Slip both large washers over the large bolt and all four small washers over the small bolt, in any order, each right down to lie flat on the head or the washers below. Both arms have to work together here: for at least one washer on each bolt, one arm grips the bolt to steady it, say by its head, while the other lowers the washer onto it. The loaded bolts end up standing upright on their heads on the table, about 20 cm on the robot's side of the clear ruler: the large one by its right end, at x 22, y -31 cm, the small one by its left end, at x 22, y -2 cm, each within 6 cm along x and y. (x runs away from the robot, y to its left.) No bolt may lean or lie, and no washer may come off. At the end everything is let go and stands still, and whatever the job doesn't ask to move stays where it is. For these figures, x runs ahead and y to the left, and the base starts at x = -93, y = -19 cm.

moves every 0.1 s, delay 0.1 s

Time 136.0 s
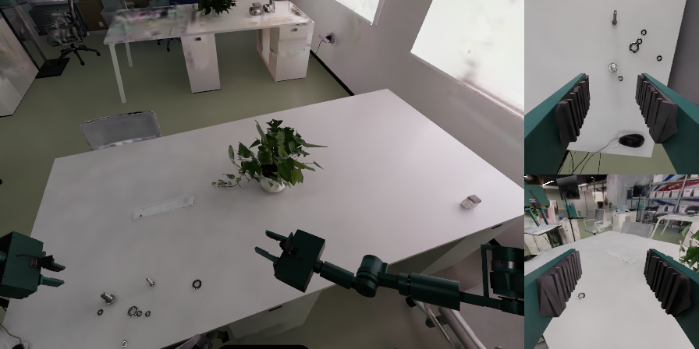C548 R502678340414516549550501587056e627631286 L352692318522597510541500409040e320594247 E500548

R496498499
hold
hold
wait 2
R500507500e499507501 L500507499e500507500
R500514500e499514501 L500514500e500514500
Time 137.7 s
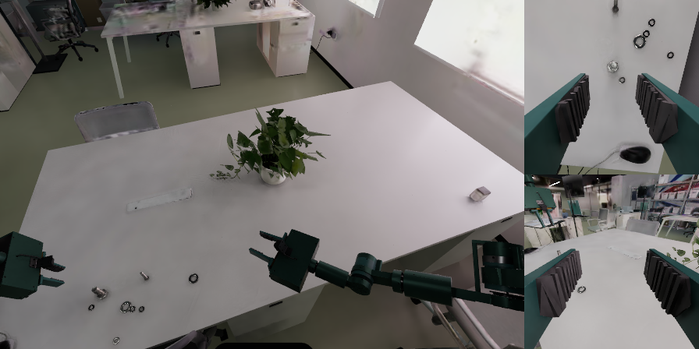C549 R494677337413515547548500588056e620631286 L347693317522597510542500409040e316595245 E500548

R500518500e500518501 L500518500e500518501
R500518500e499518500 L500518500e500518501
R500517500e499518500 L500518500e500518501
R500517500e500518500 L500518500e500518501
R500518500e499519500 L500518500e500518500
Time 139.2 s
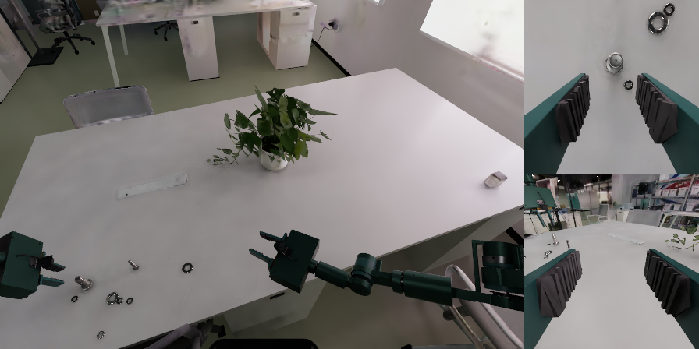C548 R492676337413515546547500588056e618629288 L345692316522597511542500409040e314593244 E500548

R500506500e499506500 L500506500e500506500
R500503500e500504500 L500502500e500503500
R500502500e500504501 L500502500e499503500
R500503500e501505502 L500503500e499503501
R500503500e501506502 L500503500e498504501
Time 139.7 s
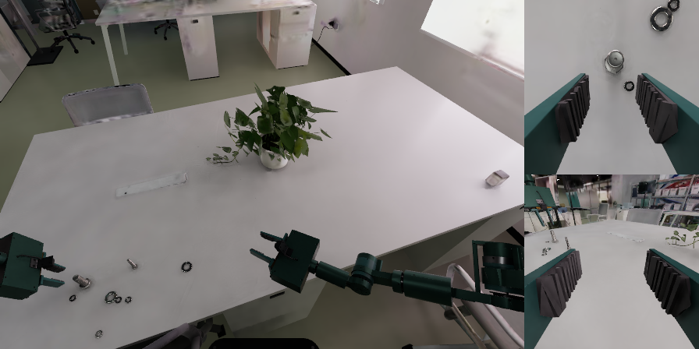C549 R495680337413515547547500588056e620633286 L347695316522597510542500409040e316597244 E500548

R500504500e500505501 L500503500e500504500
R500502500e500503500 L500502500e500503500
R500502500e500504501 L500503500e499503501
R500503500e501505501 L500503500e499504501
R500503500e501505501 L500503500e499504500
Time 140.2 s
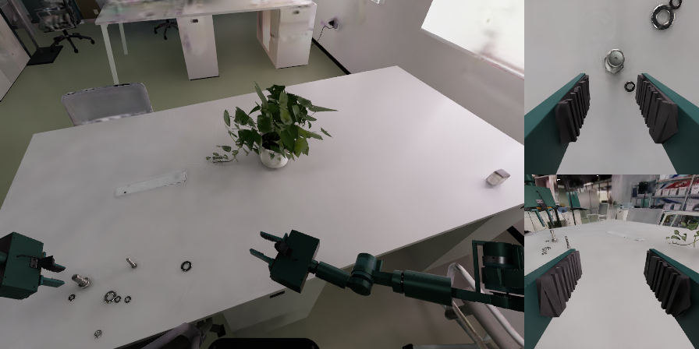C549 R494684335413515547547500588056e619637284 L346699314523597510542500409040e315601243 E500548

R500503500e502506502 L500503500e498504501
R500503500e502507503 L500502500e498504501
R500503500e500505501 L500503500e499504500
R500502500e500503500 L501503500e500503501
R500503500e500504501 L500503500e500503501
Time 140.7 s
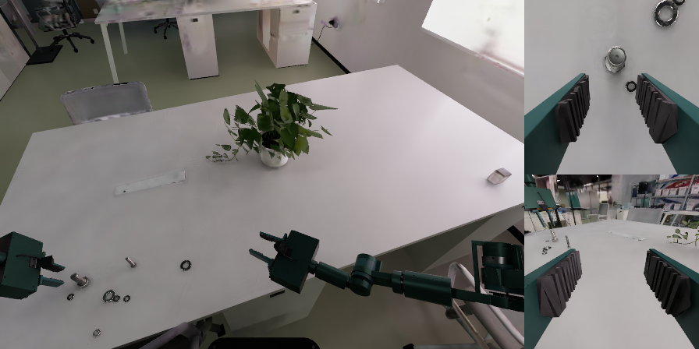C548 R498678337413515546547500588056e623631287 L350693316522597511542500409040e320595244 E500548

R500503500e500504501 L500503500e499504500
Re501504501 Le499503500
Re502504502 Le498502500
Re502504502 Le498501500
Re502504502 Le498501500
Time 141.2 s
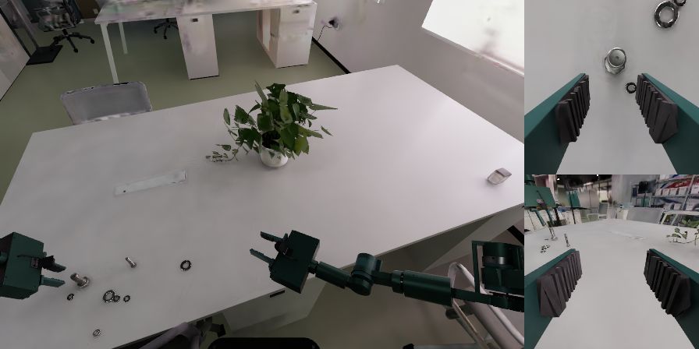C548 R498679337413515546547500588056e623631287 L351694316523597511543500410040e320596244 E500548

Re502504502 Le498502500
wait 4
L505502501
L510503503
L513509504
L513514504
L509514502
L503513501
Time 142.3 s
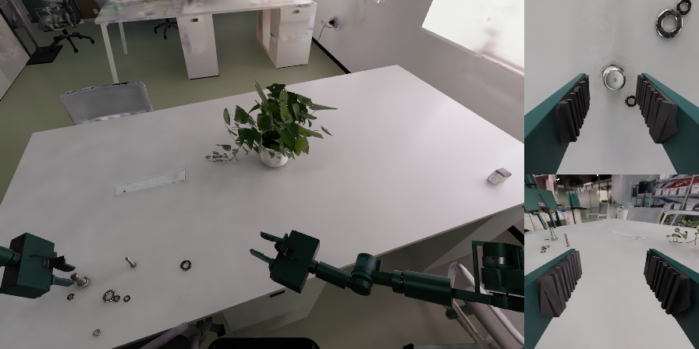C548 R498679337413515546547500588056e623631287 L355697318522597511542500409040e323600246 E500548

L501508500500500500460
L501504500500500500460
L500501500500500500469
L500500501500500500480
L500500500500500500481
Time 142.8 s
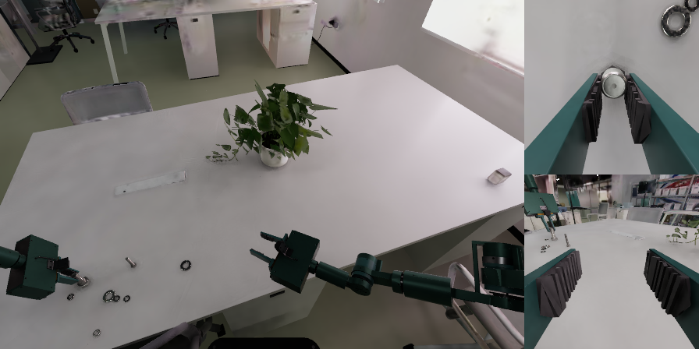C548 R498679337413515546547500588056e623631287 L356701318522597511543500410020e324602246 E500548

L499500500500500500481
R499494500 L500489500
R499489500500500501500 L500476500
R500493500 L508464502
L516456503
L534465506
L549477510
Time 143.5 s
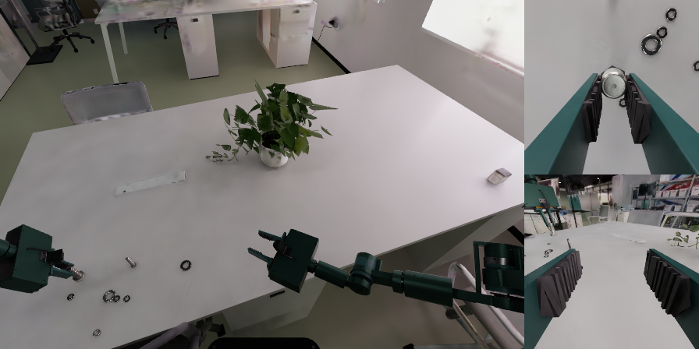C548 R497675336412513546546501589056e624631287 L360687318522597510542500409020e320596247 E500548

L559486512
L560489513
L561490513
L561490513
L562490513
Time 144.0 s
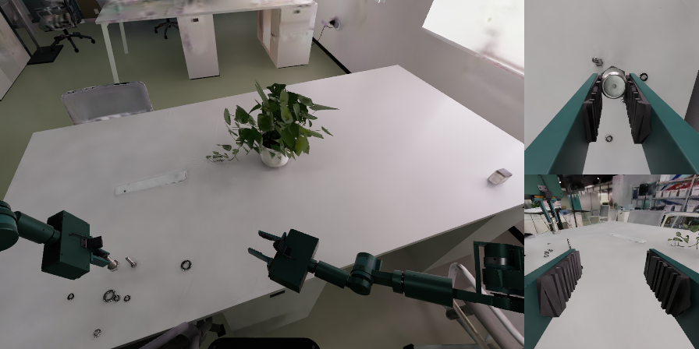C548 R497675337412513546546501589056e624631287 L392678324522597510543499410020e333610262 E500548

L562490513
L562490513
L562490512e554523536
L562490512e557519534
L562490511
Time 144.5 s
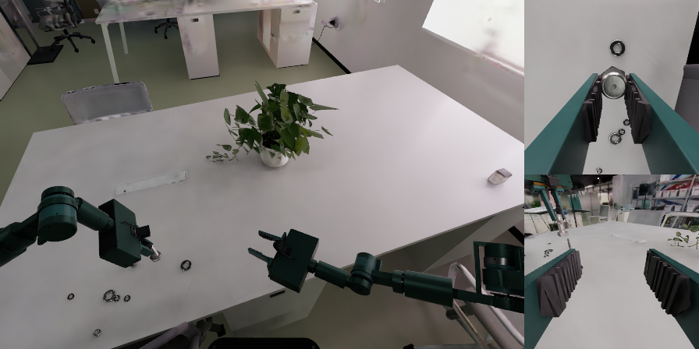C548 R497675337412513546546501589056e624631287 L424674330522597510542500409020e356623281 E500548

L562489512
L562490512
L562489512
L562489511
L562489511500501500490
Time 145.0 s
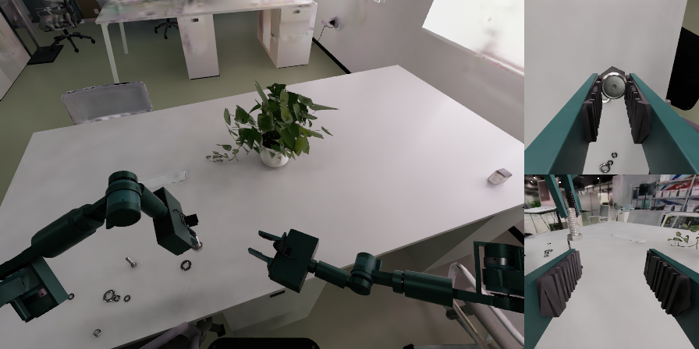C548 R497675337412513546546501589056e624631287 L456669336522597510542499409020e385624296 E500548

L562489511
L558491510
L555492509
L536504506
L519516503
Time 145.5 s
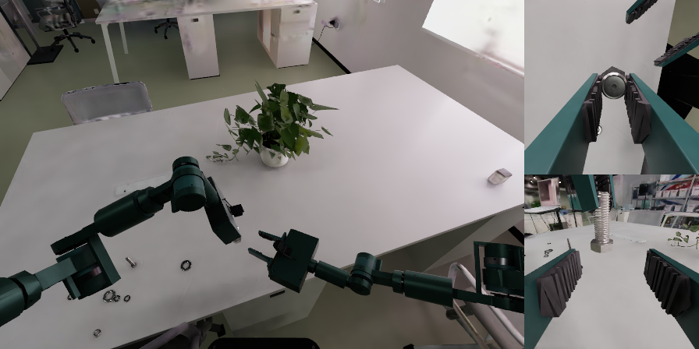C548 R497675337412513546546501589056e624631287 L483665340522597509542499409020e409618304 E500548

L505514501e506505493
L502504500e504503496
hold
hold
hold
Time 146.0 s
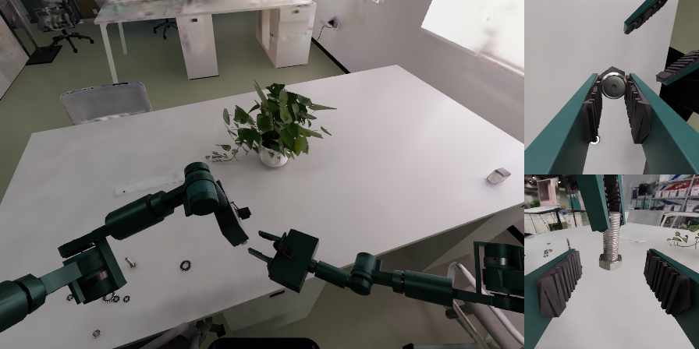C548 R497675337412513546546501589056e624631286 L487670341522597509542499409020e413619303 E500548

R495506502
R490512504500500499500
R487518507
R481520507500499499500
R482520506
R483516505500499499500
